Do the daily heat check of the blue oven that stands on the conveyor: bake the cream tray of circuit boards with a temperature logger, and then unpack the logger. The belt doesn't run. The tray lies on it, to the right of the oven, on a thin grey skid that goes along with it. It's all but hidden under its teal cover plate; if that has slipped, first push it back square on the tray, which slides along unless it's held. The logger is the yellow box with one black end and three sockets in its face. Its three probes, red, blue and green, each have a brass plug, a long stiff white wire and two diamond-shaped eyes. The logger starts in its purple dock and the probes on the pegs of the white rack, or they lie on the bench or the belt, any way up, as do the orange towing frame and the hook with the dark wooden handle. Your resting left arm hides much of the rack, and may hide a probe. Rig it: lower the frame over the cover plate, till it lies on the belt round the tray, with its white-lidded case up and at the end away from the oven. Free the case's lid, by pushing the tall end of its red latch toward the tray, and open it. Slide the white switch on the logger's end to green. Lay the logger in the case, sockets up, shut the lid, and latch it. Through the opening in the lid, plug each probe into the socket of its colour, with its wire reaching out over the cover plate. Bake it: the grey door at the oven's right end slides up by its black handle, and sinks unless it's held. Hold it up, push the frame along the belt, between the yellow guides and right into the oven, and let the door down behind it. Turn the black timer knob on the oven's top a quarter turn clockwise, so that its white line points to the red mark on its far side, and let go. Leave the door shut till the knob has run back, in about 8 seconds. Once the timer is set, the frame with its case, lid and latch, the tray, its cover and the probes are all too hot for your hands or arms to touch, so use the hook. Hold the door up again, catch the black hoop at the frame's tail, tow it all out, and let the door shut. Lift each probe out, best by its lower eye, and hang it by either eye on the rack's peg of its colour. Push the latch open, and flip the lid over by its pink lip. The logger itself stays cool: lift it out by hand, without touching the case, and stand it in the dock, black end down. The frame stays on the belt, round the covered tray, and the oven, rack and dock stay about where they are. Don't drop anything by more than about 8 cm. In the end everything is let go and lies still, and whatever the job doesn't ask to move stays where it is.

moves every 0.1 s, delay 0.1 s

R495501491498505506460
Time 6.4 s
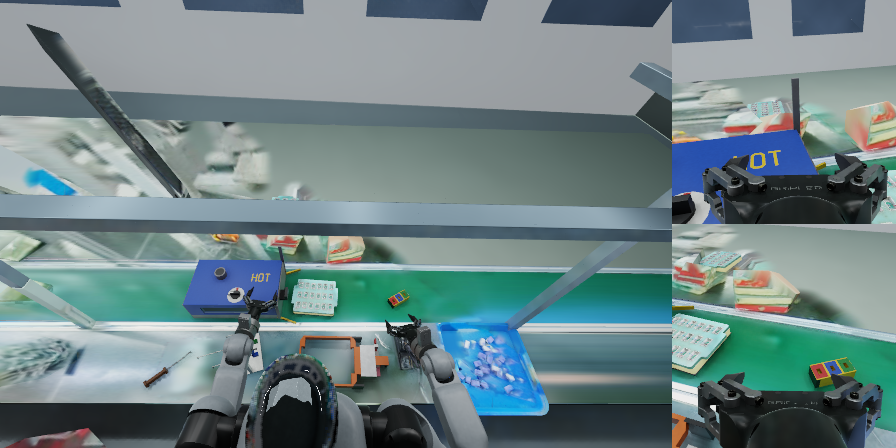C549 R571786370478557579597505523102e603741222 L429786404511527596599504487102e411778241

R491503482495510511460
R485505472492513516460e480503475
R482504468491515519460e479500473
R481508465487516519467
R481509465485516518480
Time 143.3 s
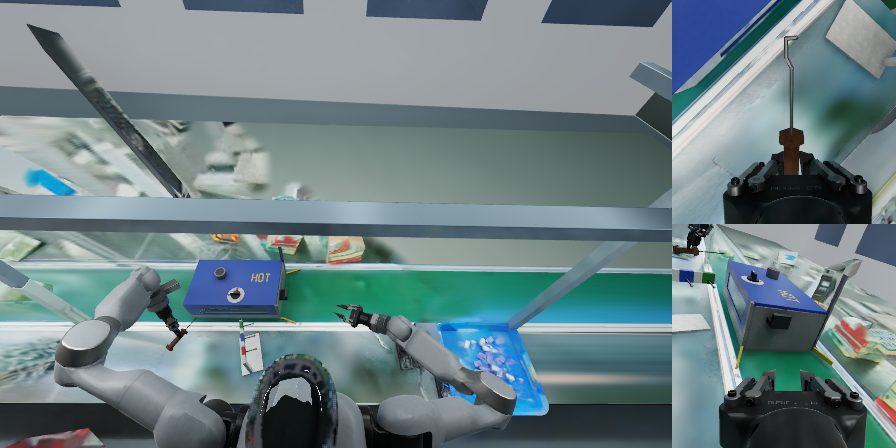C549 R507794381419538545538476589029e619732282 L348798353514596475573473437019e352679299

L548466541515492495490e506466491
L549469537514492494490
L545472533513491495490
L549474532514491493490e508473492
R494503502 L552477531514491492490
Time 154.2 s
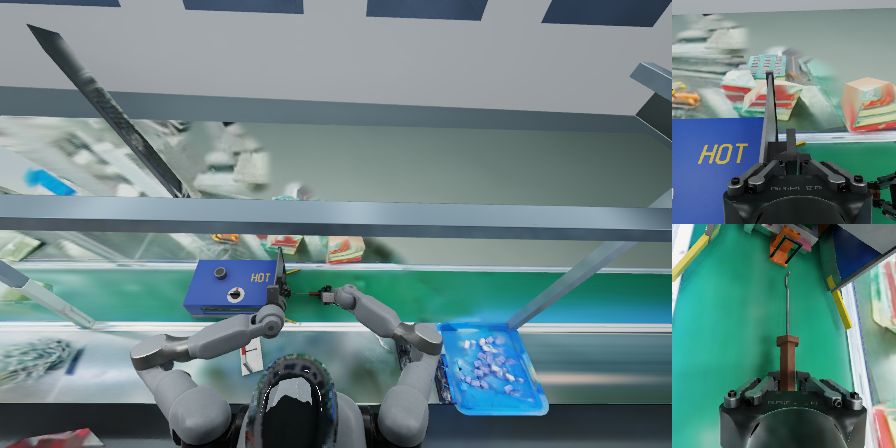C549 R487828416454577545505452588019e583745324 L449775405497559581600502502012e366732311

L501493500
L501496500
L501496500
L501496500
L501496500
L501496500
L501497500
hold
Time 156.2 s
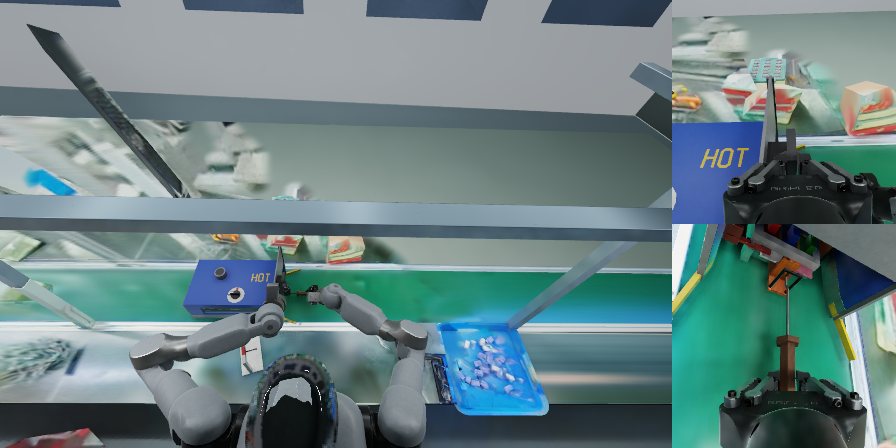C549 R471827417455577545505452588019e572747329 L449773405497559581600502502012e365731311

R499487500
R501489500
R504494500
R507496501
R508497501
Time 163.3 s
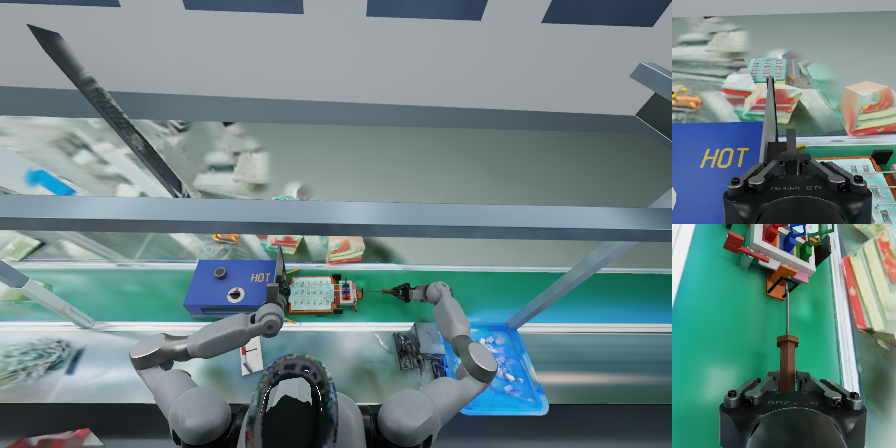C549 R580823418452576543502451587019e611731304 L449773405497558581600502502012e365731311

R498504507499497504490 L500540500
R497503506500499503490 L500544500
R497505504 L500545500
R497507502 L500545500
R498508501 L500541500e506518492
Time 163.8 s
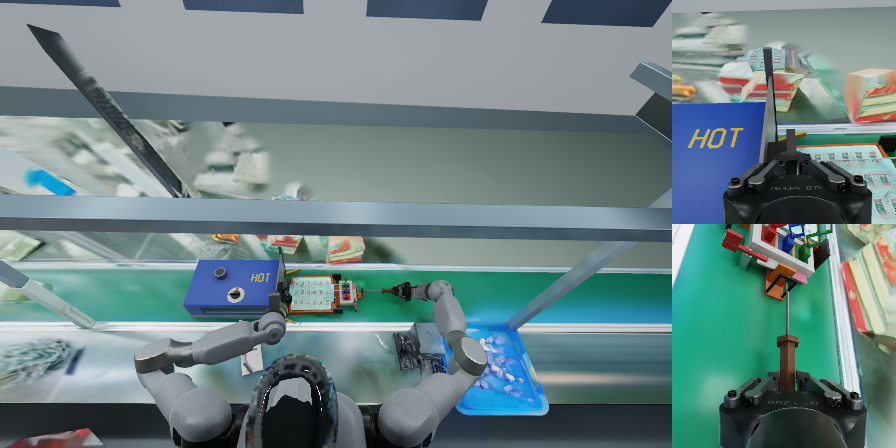C549 R581826421447574542502452587019e607733309 L449792405497558582600502502012e367737308

R499508500 L500537500e506517492
R504504500 L500528500
R509502500 L500522500
R513497500 L500517500
R515493501 L500514500
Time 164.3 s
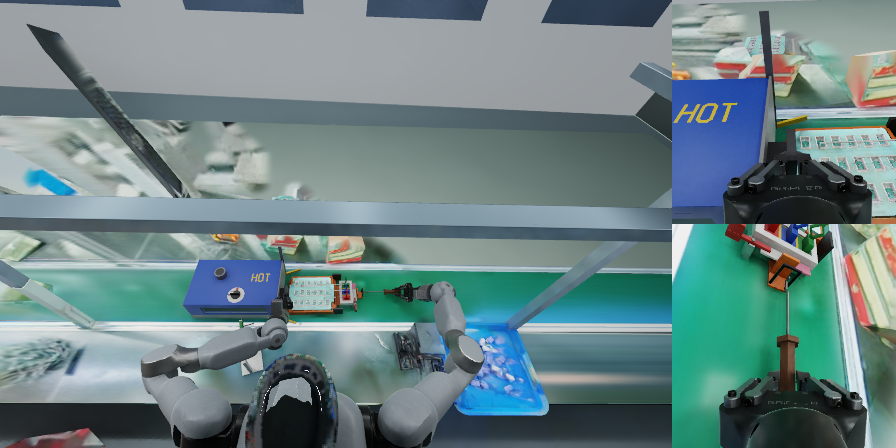C549 R585828420447574542501452588019e607733309 L449804405497558581600502502012e368742306

R508482499 L500509500
R501474497 L500506500
R476470489 L500504500
R456473481 L500504500
R447487478501496502490e514500476 L500502500
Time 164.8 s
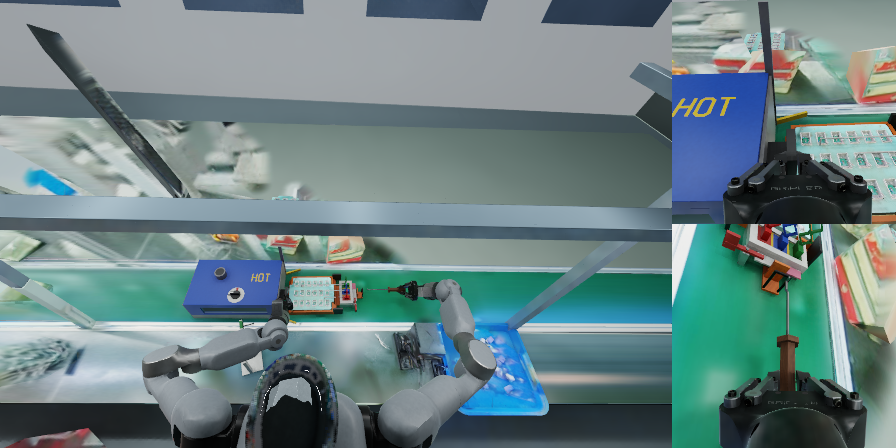C549 R582817417449575543503452588019e612730304 L449806405497558581600502502012e369742306

R450499480501496502490e506506484
R465504486
R477502490
R489500496
R494500498
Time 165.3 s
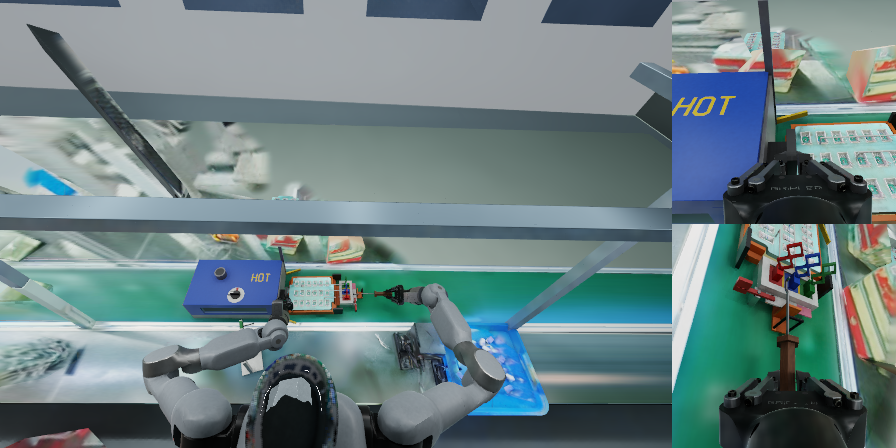C549 R568818412447574542501451587019e615730298 L449806405497558581600502502012e369742306

R497500499
R497500499
R496500499
R496500499
R497500499
R497500499
R497500499
R497499499
R497499499
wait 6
R490500500 L500500500500500500516
R480500499 L500500500500500500516
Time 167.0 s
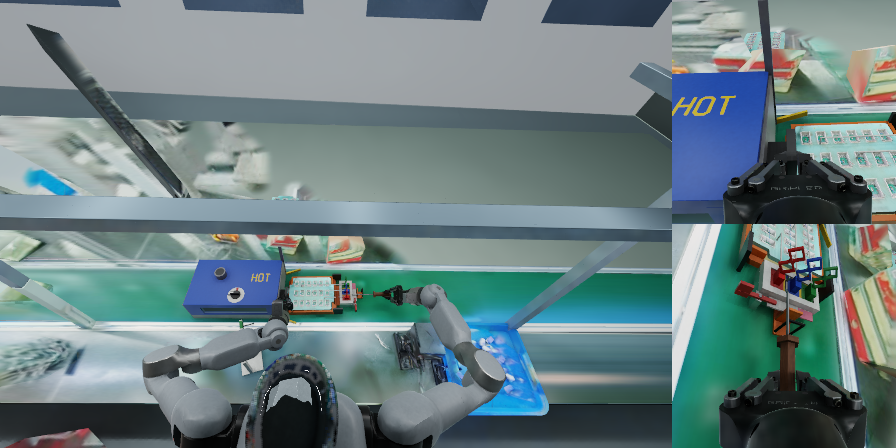C549 R567818412446573542501451587019e615730297 L449806405497558581600502502013e369742306

R478501498 L500492488500500500514
R481501498 L498485476
R490499499 L494480474
R493496500 L489478477501501500500
R497491500 L472476484503502500500
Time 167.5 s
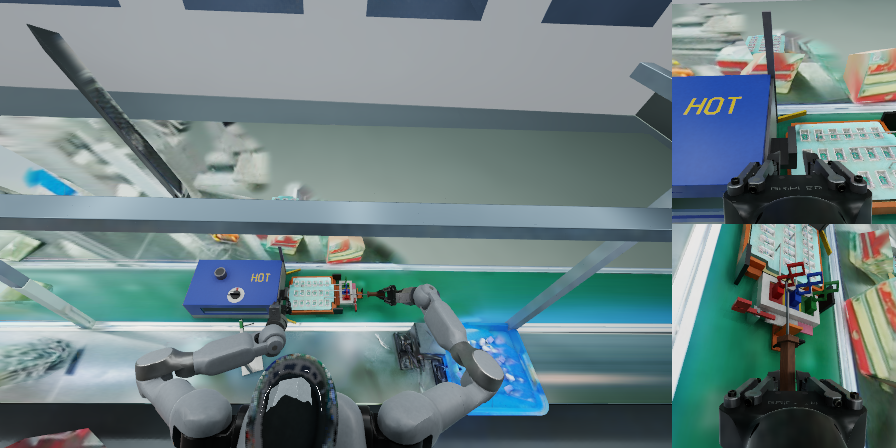C549 R560817411446573542501451587019e614731298 L448800398498558582600502502027e364738302

R499486500 L460476488504503499500
R501483502 L446476490504503500500
R501482502 L442478488504504501500e468443448
R499478501 L437480487505503501500e475437447
R498473500 L437482487505503500500
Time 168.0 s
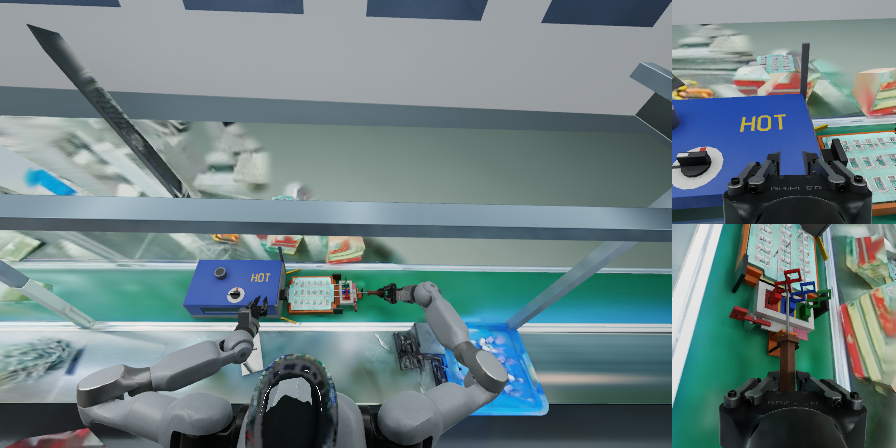C549 R559811411446574541501452588019e616728297 L424788393504551586600500495027e348715283

R489478494500498500490 L436485488505504501500
R481485489 L434488487505504501500
R467492480500497500490 L433492487504503501500
R459495473500496500490 L433494488504502502500
R452497468500495501490e501507491 L443500490503501502500
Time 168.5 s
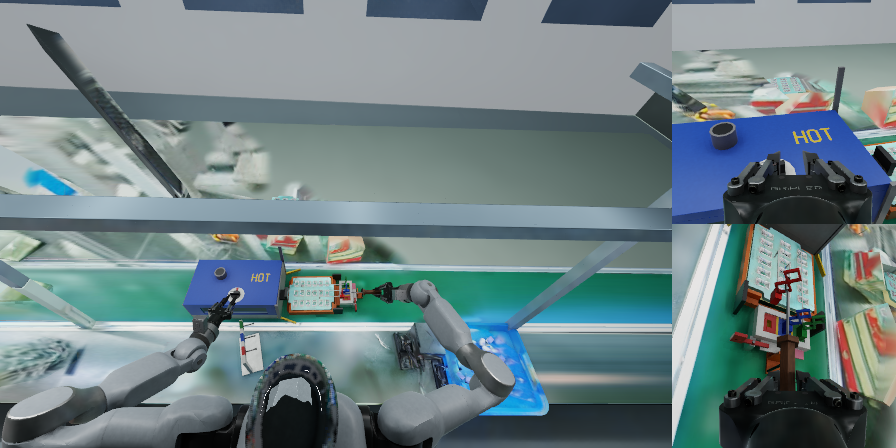C549 R550803406446574540499452588019e618726294 L395778389513541590599499486027e344686264

R451497467500495501490e500509492 L452505491502501501500
R449497467500495501490 L467505494
R448496467501495500490 L474505496501499502500
R448498466501495500490 L488503497
R447499464500495501490 L493504497
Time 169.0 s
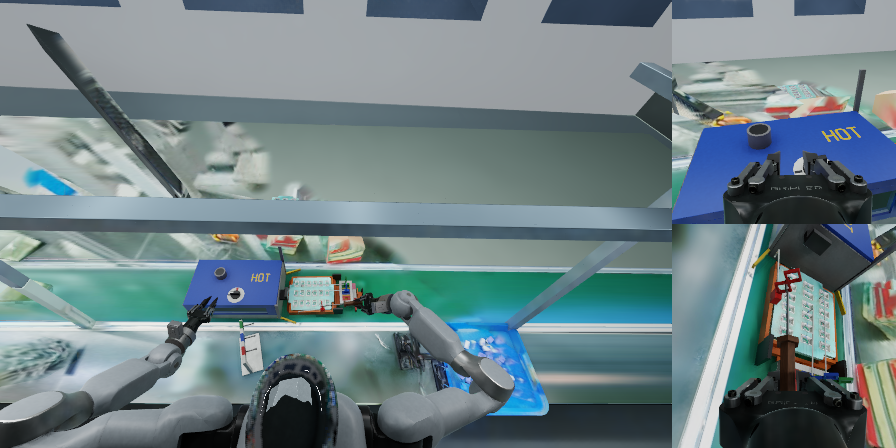C549 R526803391443574537493451587019e618729292 L378779387515537592599501483027e346679261

R448500465499495501490 L497502498
R449500466500495501490 L497502498
R449500466500495501490 L497502498
R449501464500495501490e484523507 L497501499
R448501466500495501490e481525508 L498501500
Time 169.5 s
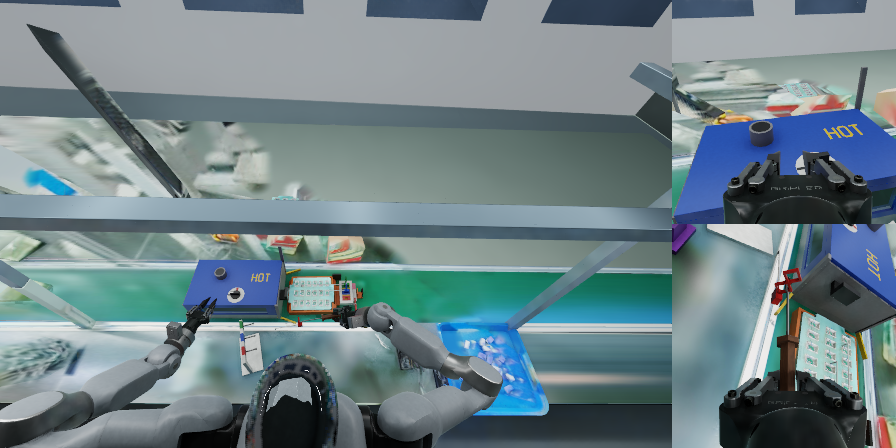C549 R499804374441574532486451586019e612736296 L377779386515538591599501484027e346679261

R448502465499495501490
R450502466500495500490
R450503465500495500490
R456502469499496501490
R462502474499496501490
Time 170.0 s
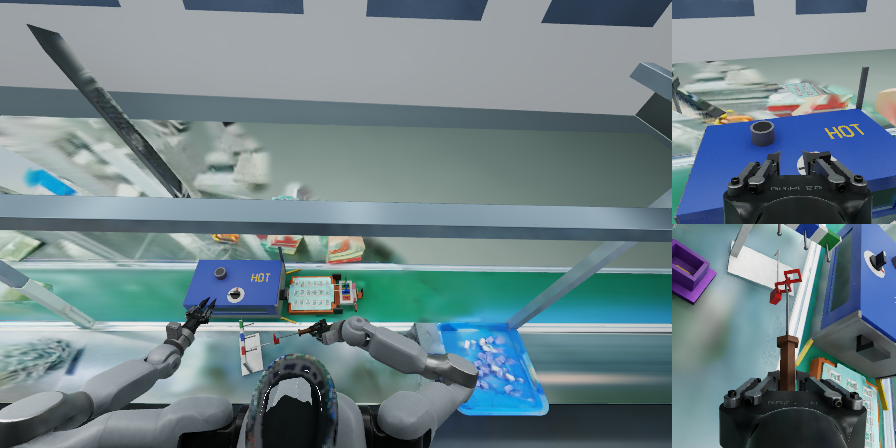C549 R477805360439574528480452585019e603746301 L377779387515538591599502484027e346679261

R475502484
R483501489e488514498
R493500495e494510496
R496499497
hold
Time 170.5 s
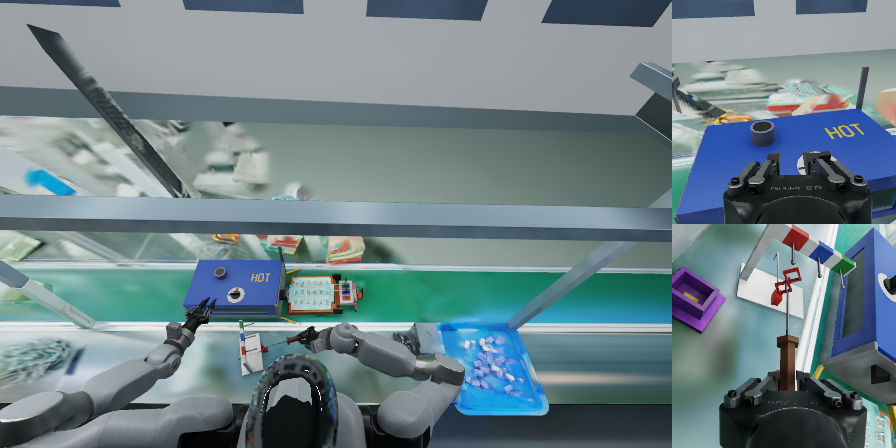C549 R467806354437574526478452585019e597752303 L377779387514538591599502484027e346679261

hold
hold
hold
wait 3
R493500498
R486500495
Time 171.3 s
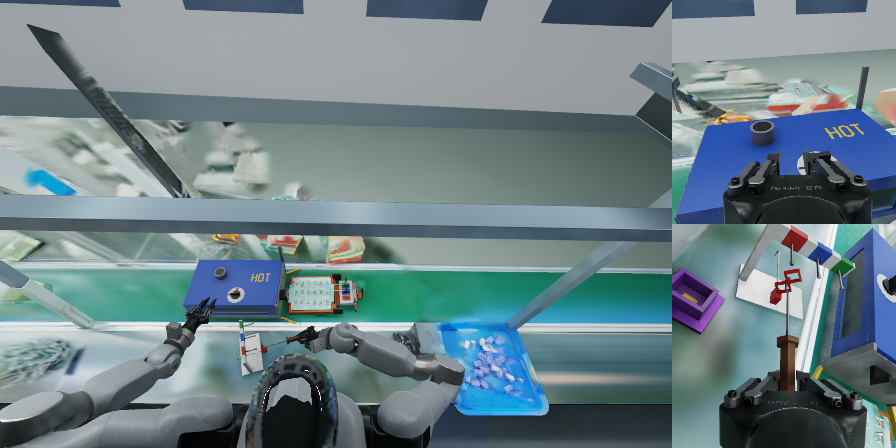C549 R466806354438574526479452585019e595753303 L377779387514538591599502484027e346679261

R482500492
R482500492
R484501494e486513499
R486501494e487513496
R491503495
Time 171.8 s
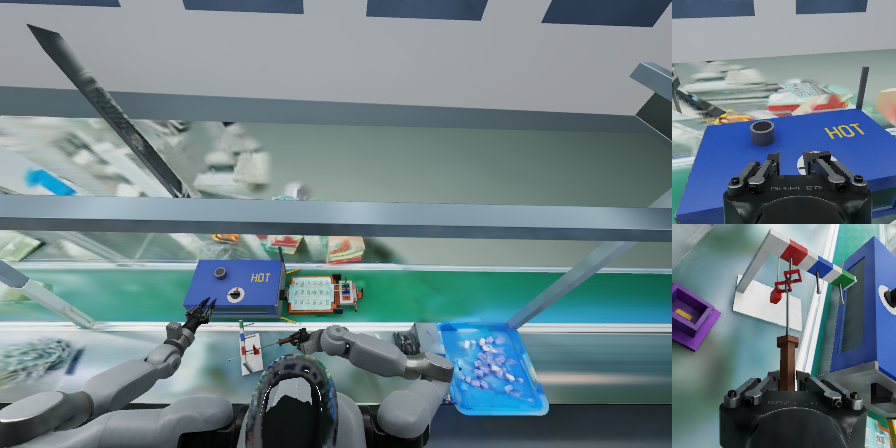C549 R459806352438574526478452585019e590757305 L377779387514538591599502484027e346679261

R496504498
R499510500
R499514499e497510488
R500514498e497511486
R500513497
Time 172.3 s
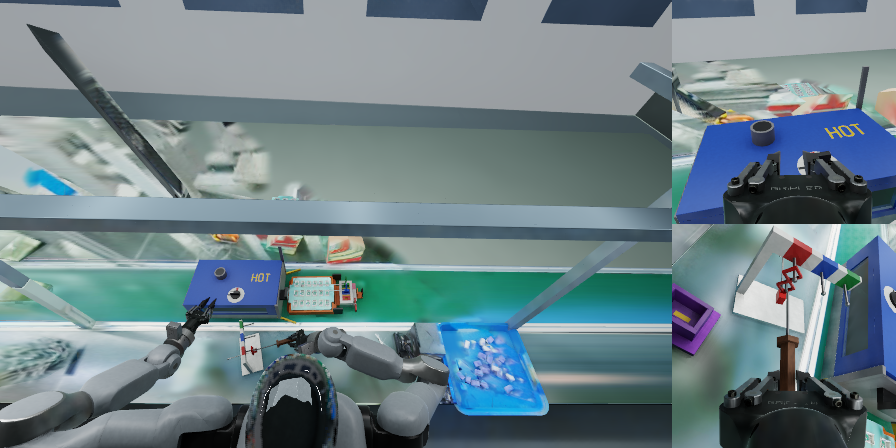C549 R457809351437574526478451585019e587760303 L377779387514538591599502484027e346679261

R501507499
R501504500
R507502502
R515502505
R519501507
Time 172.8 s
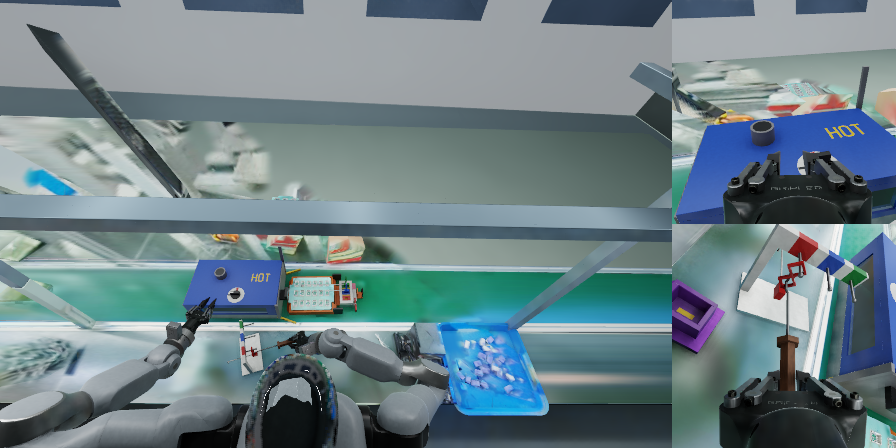C549 R459812352437574525478452585019e588761300 L377779387514538591599502484027e346679261

R518500506e511500485
R514500504e507503485
R510501501
R505501500
R502501499
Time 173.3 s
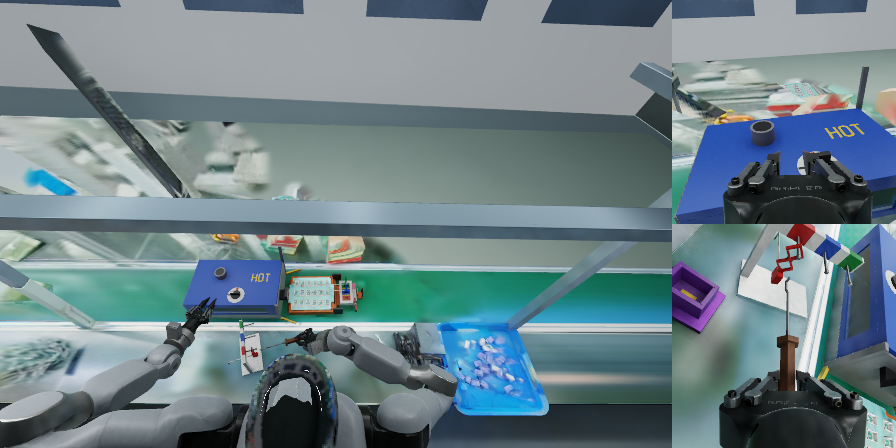C549 R465811354437574526478452585019e592760296 L377779387514538591599502484027e346679261

R500501498
R500501498
R501501498
R501501498
R500501498
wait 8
R516498506
R533496512
R551496524501502500490
R558495527
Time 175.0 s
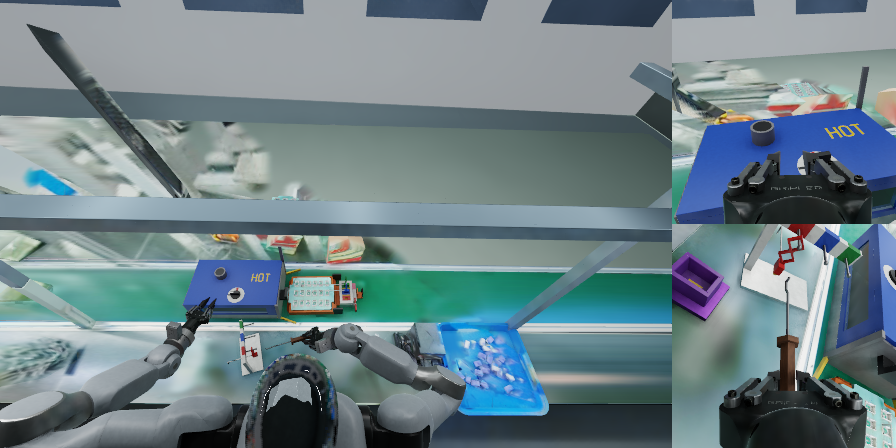C549 R474811356437573525478452585019e598757293 L377780387514538591599502484027e346679261

R562497533501503499490
R562499536501504499490
R561501538500504499490
R561501540500504499490e514484490
R560502542501504499490e510488493
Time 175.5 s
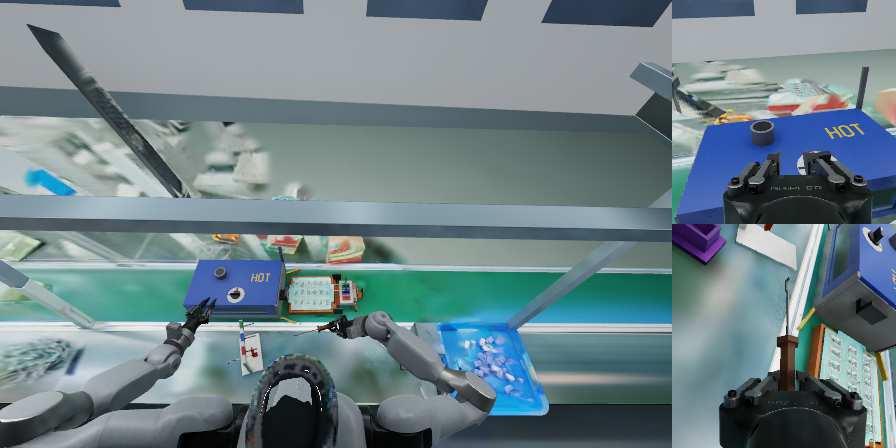C549 R506809371437573527481452585019e611744286 L377780387514538591599502484027e346679261

R559504542500505499490
R559505541500505499490
R559502544501505499490
R560504543500506499490
R559504544500506499490
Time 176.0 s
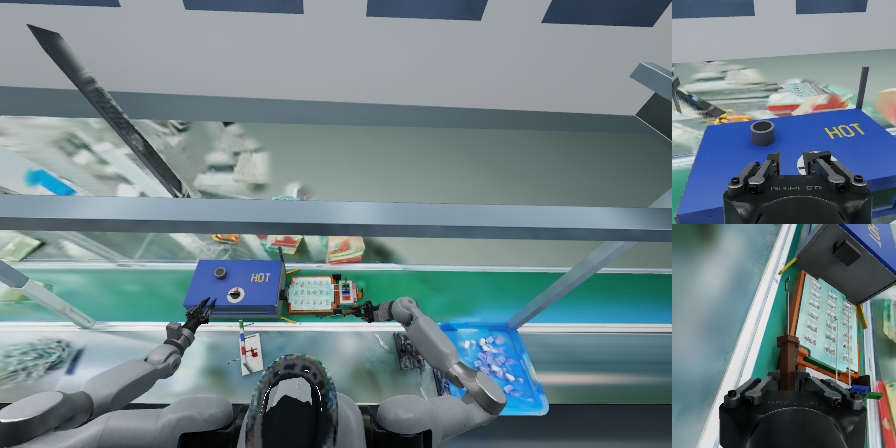C549 R534811389439573531486451586019e614740286 L377780387514538591599502484027e346679261

R558504545500506499490
R555504546500507500490
R551506546500508500490
R548508546500508500490
R535509541500507500490
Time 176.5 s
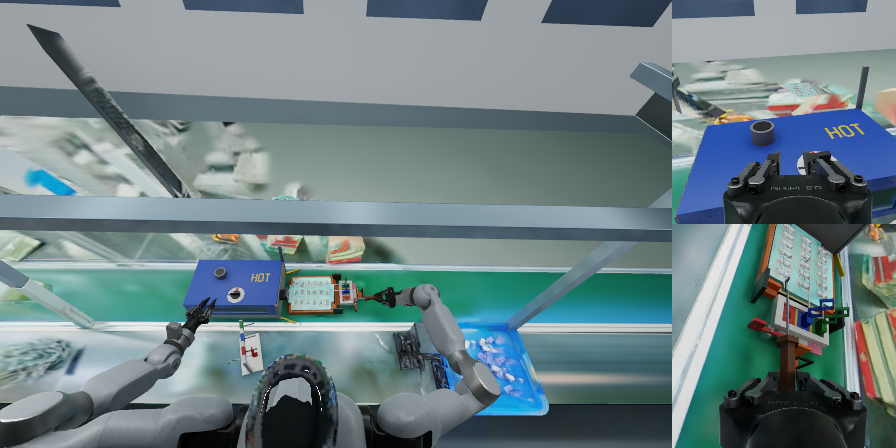C549 R558814407443573536493452587019e611740293 L377780387514538591599502484027e346679261

R525510537500508500490e481510522
R513508525500505500490e485509516
R506505517500504501490
R504501509
R502499505
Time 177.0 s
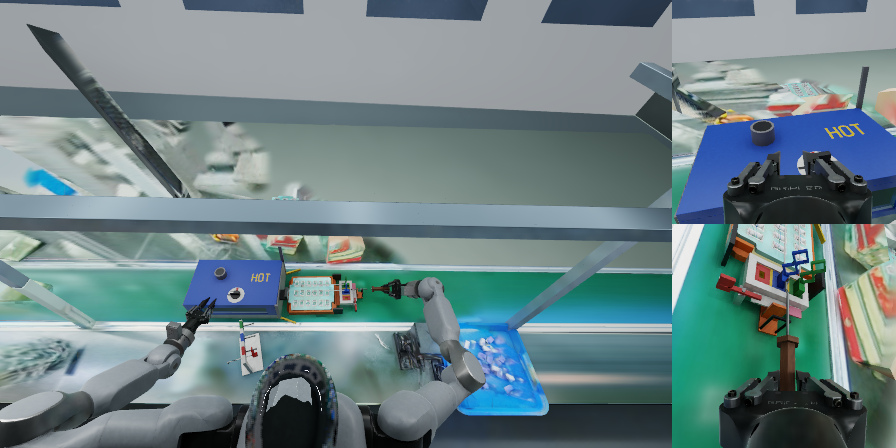C549 R566818419446574541500452588019e605743302 L377780387514538591599502484027e346679261

R502498503
R501498503
R501498503
R501498503
R501498502
R501498502
R501498502
R501498503
R501498503
R501499502
R501499502
R501499502
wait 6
R490499499
R480500499
R477500498
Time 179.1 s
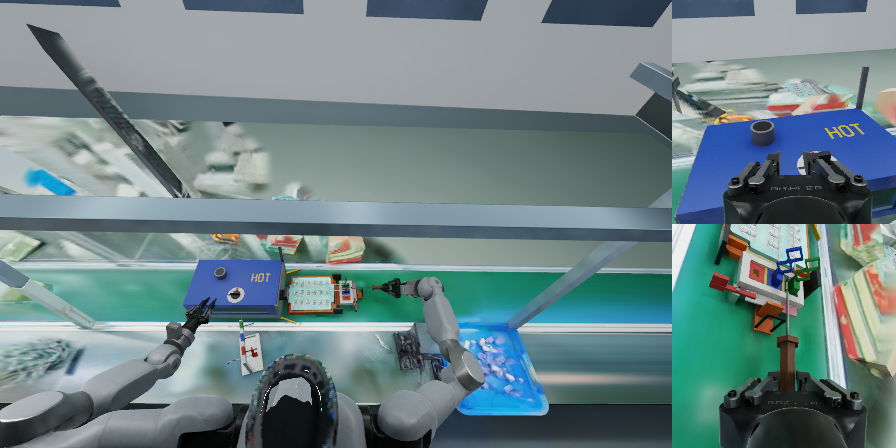C549 R564817421447573542502451587019e605743302 L377780387514538591599502484027e346679261

R481501497500498501490
R489499497
R492497497
R493492497
R495488497
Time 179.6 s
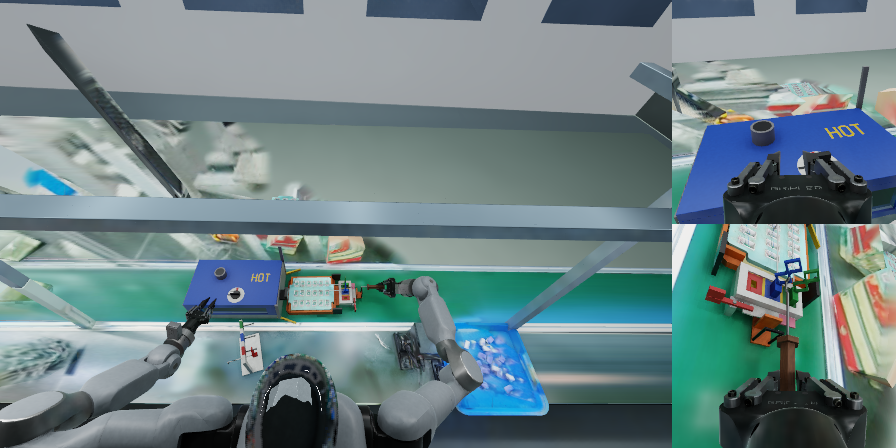C549 R560817421446573542502451587019e604744302 L377780387514538591599502484027e346679261

R496484499
R496482500
R496477499
R497474497500498500490
R489481492500496500490
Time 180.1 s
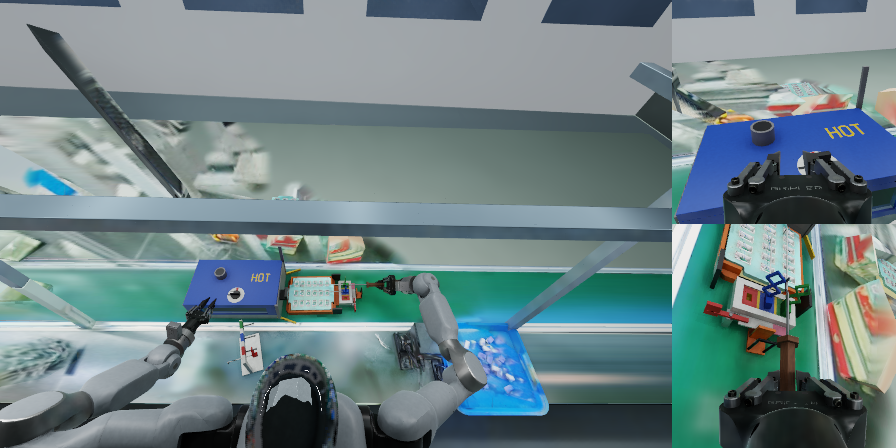C549 R559808420445573541501452588019e606742301 L377780387514538591599502484027e346679261

R481490488499495501490
R467498478498492501490
R458502472498491501490
R450503468498491502490
R448504466498492501490
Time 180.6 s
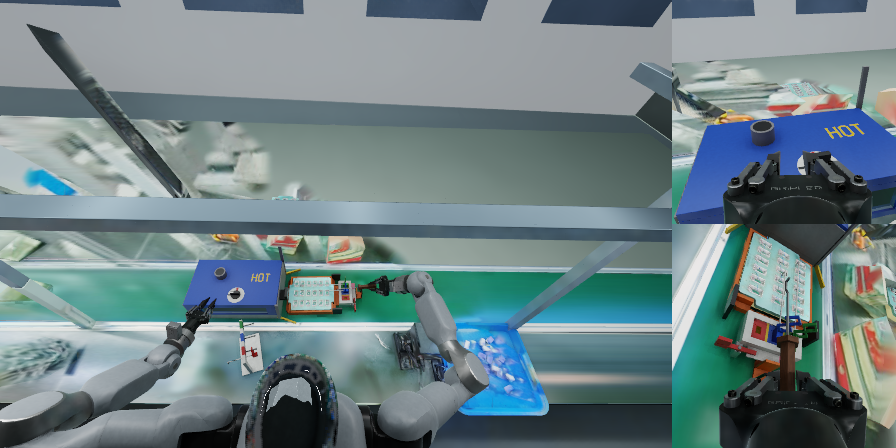C549 R542804412439572533492453588019e606742300 L377780387514538591599502484027e346679261

R447503465499493501490
R446502466500493501490
R447502465500494500490
R447501465499495500490
R447501465499494501490e489516496
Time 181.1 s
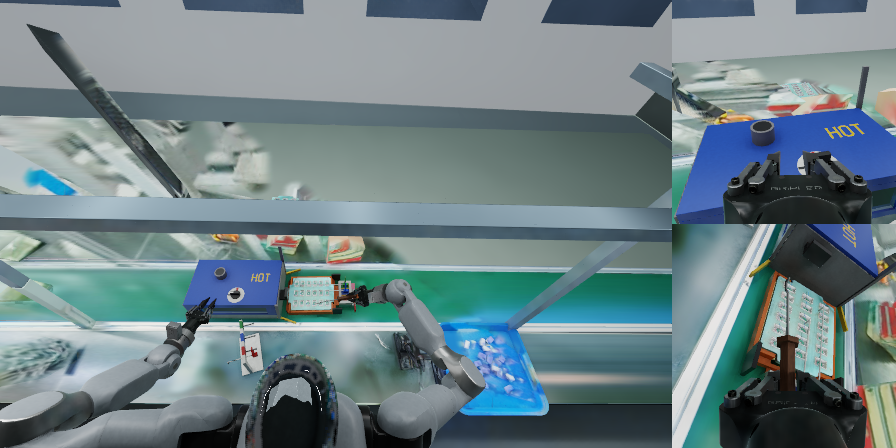C549 R517805397436572527484454587019e604747298 L377780387514538591599502484027e346679261

R447502466500494501490e487517497
R447502465500495501490
R447500465500496501490
R447501465500496500490
R447501465500496500490
